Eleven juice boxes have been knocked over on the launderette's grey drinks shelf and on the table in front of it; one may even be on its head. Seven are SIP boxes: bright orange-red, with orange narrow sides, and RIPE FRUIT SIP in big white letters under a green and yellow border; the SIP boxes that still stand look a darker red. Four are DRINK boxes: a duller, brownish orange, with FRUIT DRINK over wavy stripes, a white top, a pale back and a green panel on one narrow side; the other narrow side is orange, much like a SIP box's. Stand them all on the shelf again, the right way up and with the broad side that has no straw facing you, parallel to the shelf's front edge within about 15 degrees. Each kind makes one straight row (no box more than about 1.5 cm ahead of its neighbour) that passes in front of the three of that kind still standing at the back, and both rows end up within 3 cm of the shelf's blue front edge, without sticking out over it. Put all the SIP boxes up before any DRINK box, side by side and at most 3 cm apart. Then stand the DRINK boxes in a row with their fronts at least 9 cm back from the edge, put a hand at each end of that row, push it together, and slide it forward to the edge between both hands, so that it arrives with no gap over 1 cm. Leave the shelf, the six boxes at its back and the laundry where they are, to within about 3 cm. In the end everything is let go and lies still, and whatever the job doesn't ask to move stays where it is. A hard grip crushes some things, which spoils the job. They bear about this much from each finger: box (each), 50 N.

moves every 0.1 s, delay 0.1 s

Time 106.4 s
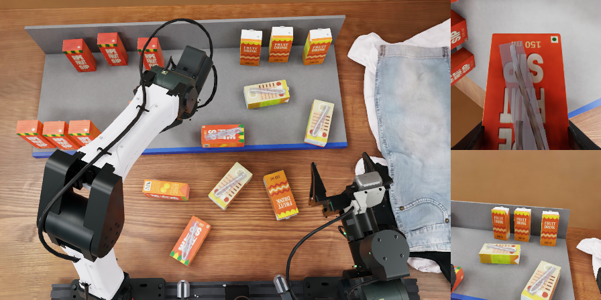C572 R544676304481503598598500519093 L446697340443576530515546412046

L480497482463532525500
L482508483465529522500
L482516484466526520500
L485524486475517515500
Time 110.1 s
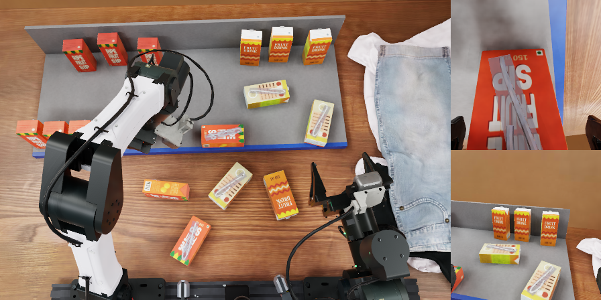C572 R544676304481503598598500519093 L439711332460592500480491402084

L518482504500505456500
L514481506504504469500
L514482506506504481500
L514483506506504487500
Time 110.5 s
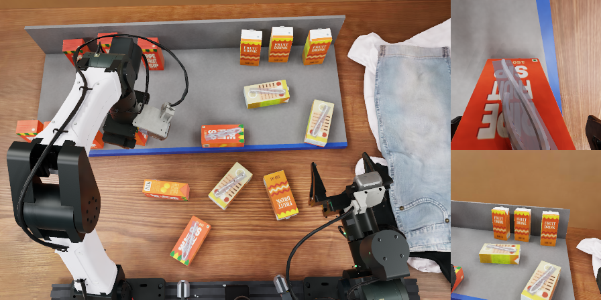C572 R544676304481503598598500519093 L439710331492600495479494402084

L513483505506504491494
L510484505506503493494
L508484505506503495489
L508485505506503495489
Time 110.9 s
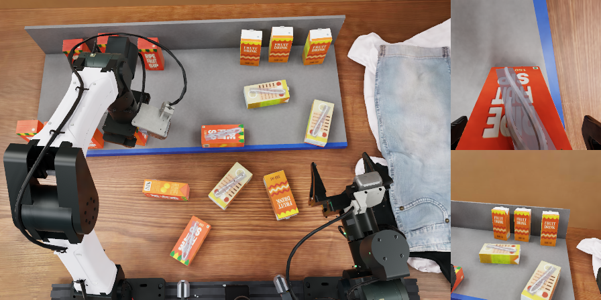C572 R544676304481503598598500519093 L441708331496600497477496403073

L506488505505502496489
L504494503503501497489
L502498502501501499489
L501499501500500500489
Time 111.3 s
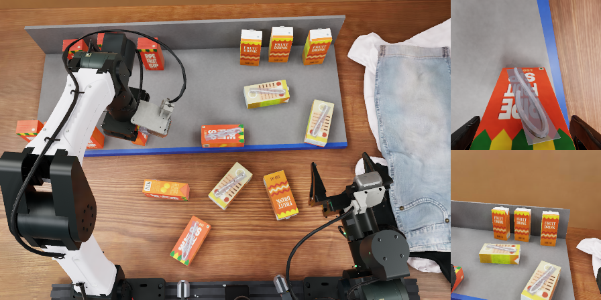C572 R544676304481503598598500519093 L442706332499600500476500403056

L500499501500500500489
L500499501500500500489
L500499501500500500489
L499499501500500500489
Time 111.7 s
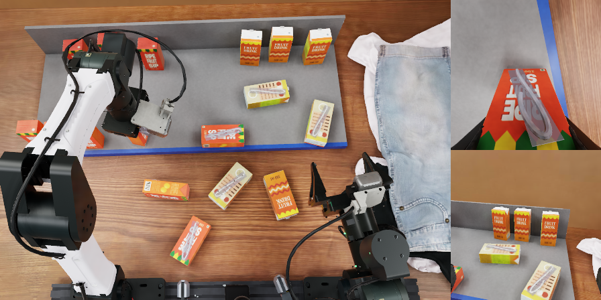C572 R544676304481503598598500519093 L442706332499600500475500403046

L500499501500500500494
L500499501500500500494
L499499501500500500494
L500499501500500500504
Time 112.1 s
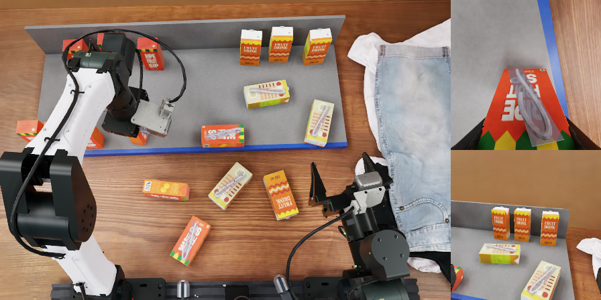C572 R544676304481503598598500519093 L442705333499600501475501403046

hold
hold
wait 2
L500496502501499500500
L500492504502498500500
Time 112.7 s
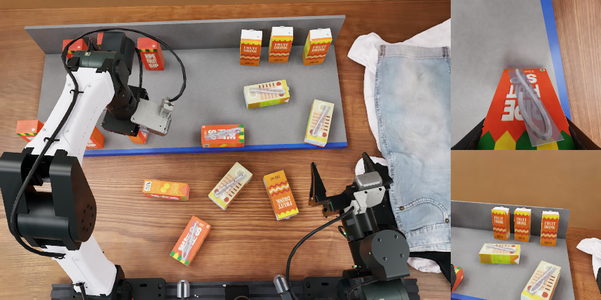C572 R544676304481503598598500519093 L442705333499600502475502403046

L500482503501490500500
L500475501501483500500
L500472501501466499500
L499472500502453499500
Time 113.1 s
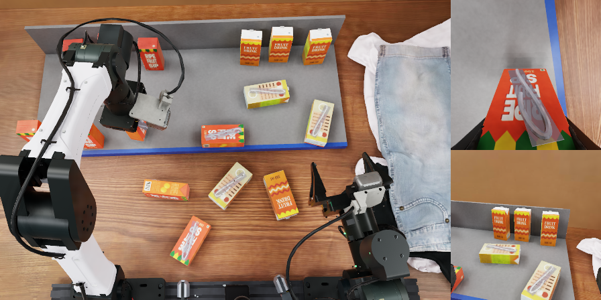C572 R544676304481503598598500519093 L442699334499600501487501401046

L497473499502445499500
L494474498502442499500
L488477497503441499500
L484481496503441499500
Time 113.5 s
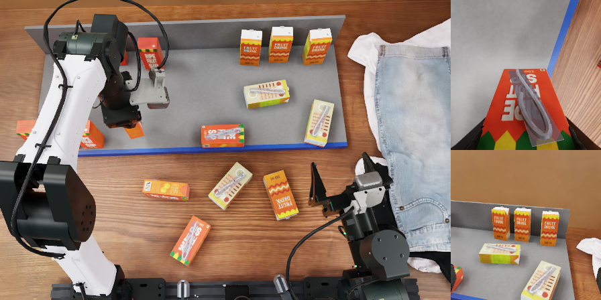C572 R544676304481503598598500519093 L440692334499600500545500411046

L482488494503441499500
L481494494502441499500
L482501492501441499500
L483509490500440499500
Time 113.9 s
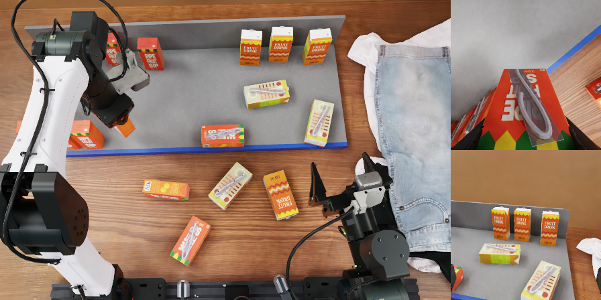C572 R544676304481503598598500519093 L434690334499600502582502443046

L488519490500443498500
L492525490499446498500
L496527491499461499500
L498528492499475499500
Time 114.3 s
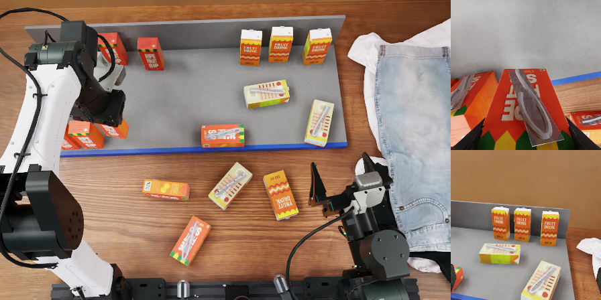C572 R544676304481503598598500519093 L430697333500600502600501490046

L499522493499487500500
L499517493499493500500
L499511494499496501500
L499508493499497501500
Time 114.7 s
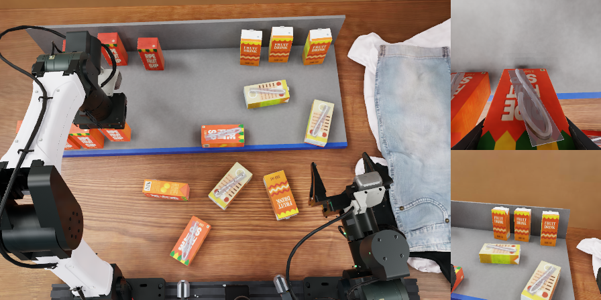C572 R544676304481503598598500519093 L429701334500600503600500499046

L499506493499497501500
L499506493498497501500
L499505493499497501500
L499505494
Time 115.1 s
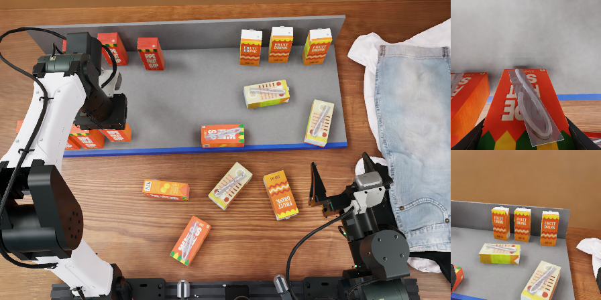C572 R544676304481503598598500519093 L429702333500600502600500500046

L499503495
L499499497
L499498499
hold
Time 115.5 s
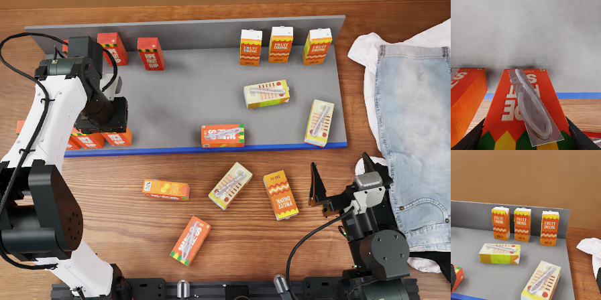C572 R544676304481503598598500519093 L429703332500600502600500502046

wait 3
L499505499498501500500
L499509499497501500500
L500510499496501500500
L500512498496501500500
L500512498496501500514
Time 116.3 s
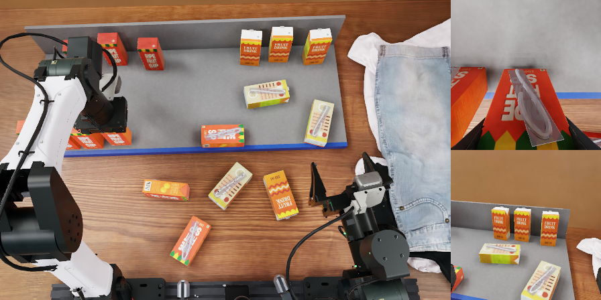C572 R544676304481503598598500519093 L429703332500600502600500502046

L500512498496501500509
L500511499496501500500
L500511498496501500500
L500511499496501500500
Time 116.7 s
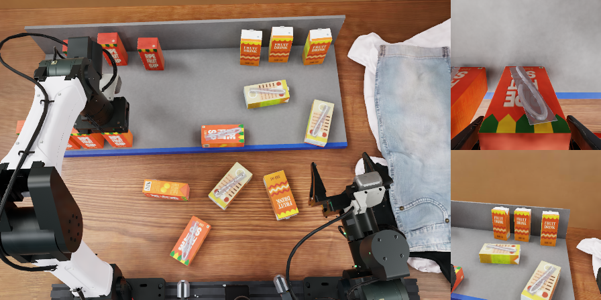C572 R544676304481503598598500519093 L429704332500600501600500502056

L500508499497501500500
L499504500
L499494502501501500500
L499486505503501501500
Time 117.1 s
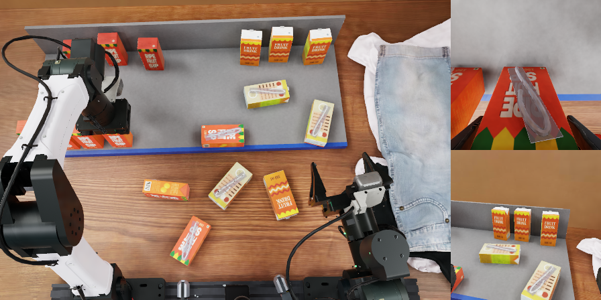C572 R544676304481503598598500519093 L430706331500600499600500502056

L499478505503500501500
L500471506504500500500
L500462506504500500500
L501456503504500500500
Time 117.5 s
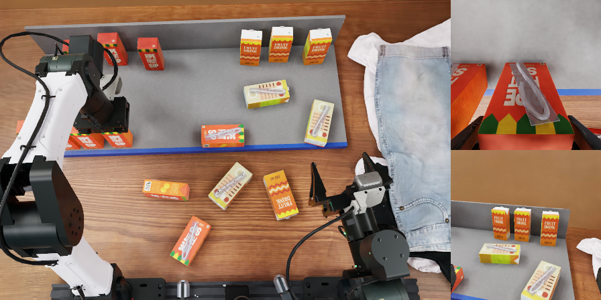C572 R544676304481503598598500519093 L429700330500600496600500502056

L509459491505500500509
L516466479505501500509
L529479458505501501510
L540493441504500501506
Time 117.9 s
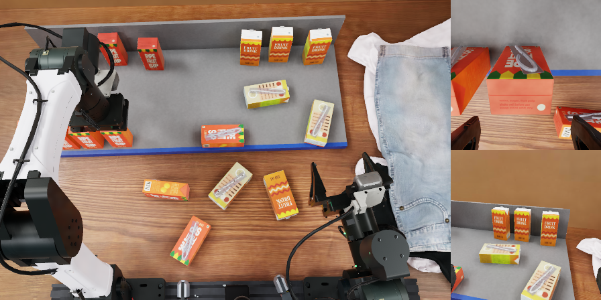C572 R544676304481503598598500519093 L435693321499600498600501498068

L544507434505500501500
L543513435507499501500
L542517435507502500500
L542519436507505499500
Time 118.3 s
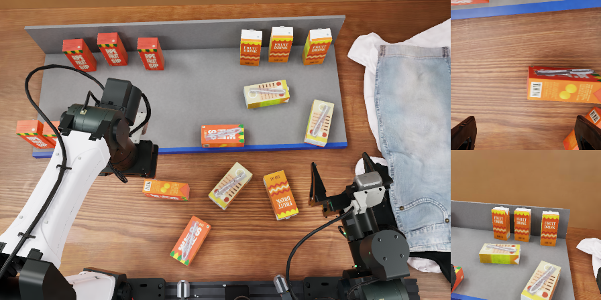C572 R544676304481503598598500519093 L448698301498600502600502491069

L540520439507510498500
L539520440506514497500
L535518445505519497500
L532517449504522497500
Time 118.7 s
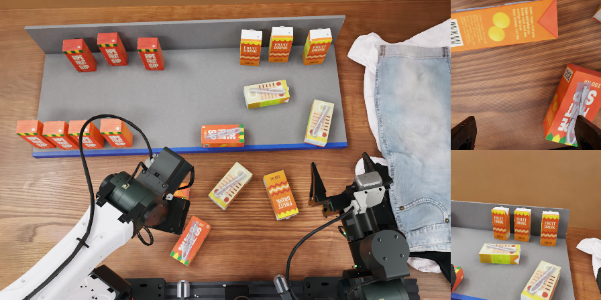C572 R544676304481503598598500519093 L463706279502600508595501468069

L523512463503519498500
L516508474502514498500
L508503488502506498500
L503500495
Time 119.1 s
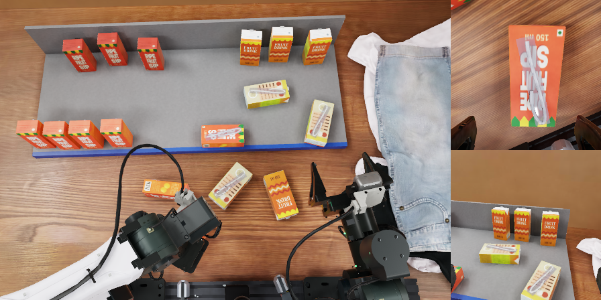C572 R544676304481503598598500519093 L470710269504600509586501449069

hold
hold
hold
hold
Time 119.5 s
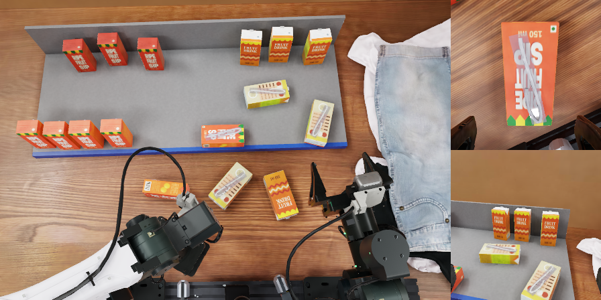C572 R544676304481503598598500519093 L470710268505599510586500449069

hold
hold
hold
hold
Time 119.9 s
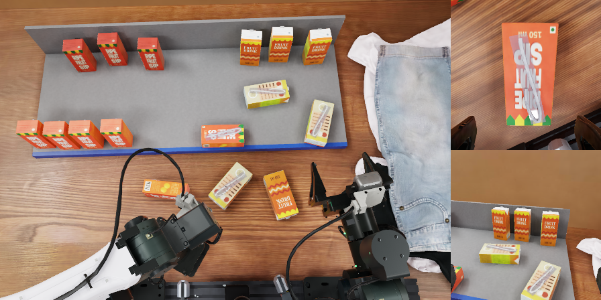C572 R544676304481503598598500519093 L470710268506599510586500450069

L500505499499501501500
L499509498498501502500
L499521499498501503500
L500532501498500503500
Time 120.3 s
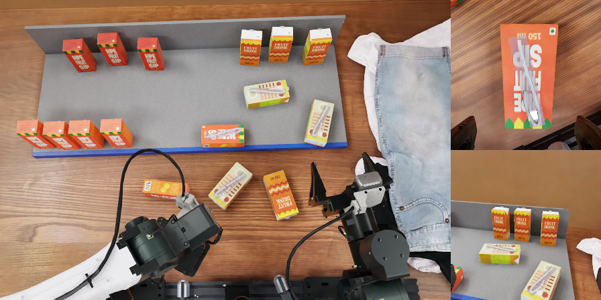C572 R544676304481503598598500519093 L470712269506599511586500450069

L499535501498500502500
L498532501499501502500
L498522501
L498516501
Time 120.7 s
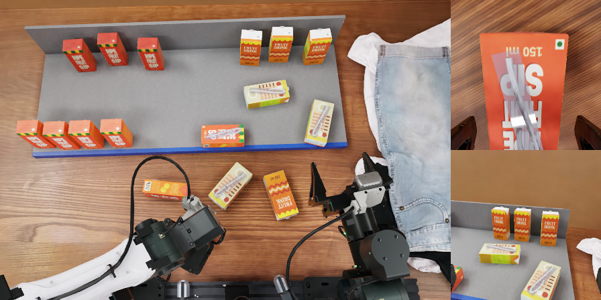C572 R544676304481503598598500519093 L472723269507599511586500450069

L498509501499501502494
L497505500499501501494
L497503500499501501489
L498502500499501501489
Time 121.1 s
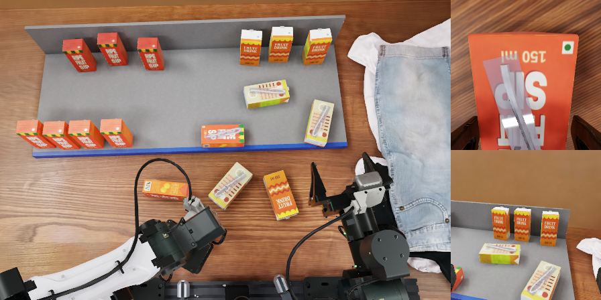C572 R544676304481503598598500519093 L471724269506599511586500450060

L499501501499501501489
L499501501499501501489
L499501500499501501489
L500500500500500501489
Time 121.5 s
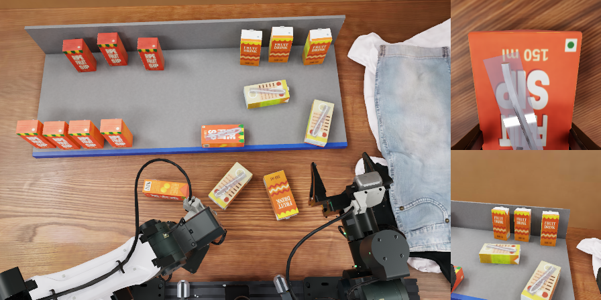C572 R544676304481503598598500519093 L471725269506599511586500449045

L500500500500500501489
L500500500500500500489
L500500500500500500489
L500500500500500500494
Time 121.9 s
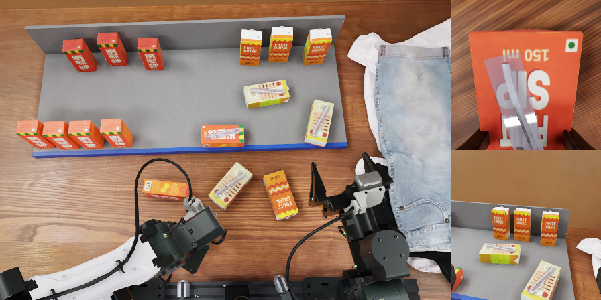C572 R544676304481503598598500519093 L471725269506599511586500449040

L500500500500500500494
L500500500500500500494
L500500500500500500504
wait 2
L503495502500500499500
L505489504501500498500
L506481503
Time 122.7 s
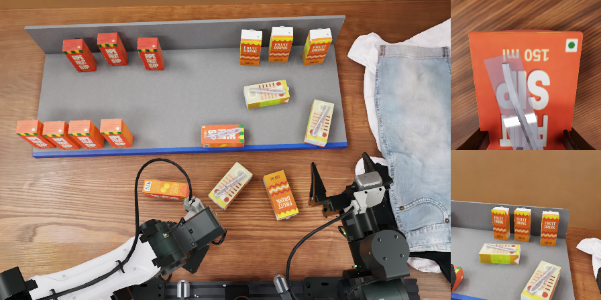C572 R544676304481503598598500519093 L470724269504599509586501449041

L508472503502501496500
L510453505504501494500
L511437506504502493500
L501437512505496493500
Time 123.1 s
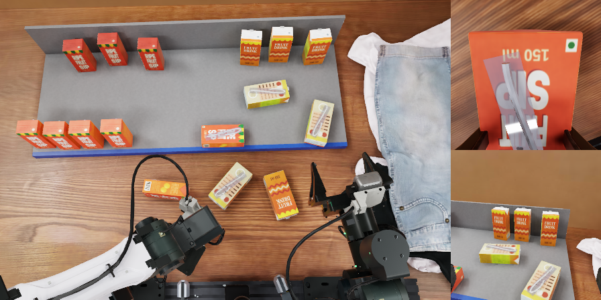C572 R544676304481503598598500519093 L468712268502600508586502448041

L490445516505491493500
L472462522504481495500
L461474527504475496500
L456485530504471496500
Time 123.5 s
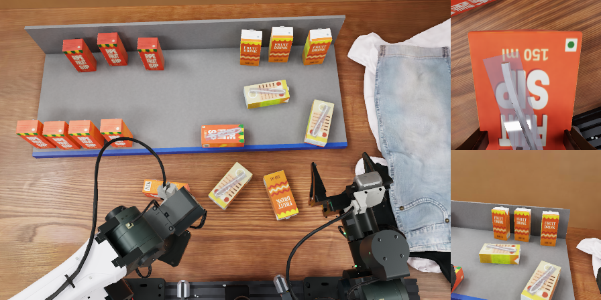C572 R544676304481503598598500519093 L459703274501600509594502467041

L455491529504470496500
L454497529504470497500
L454502529504471497500
L449508530503472498500
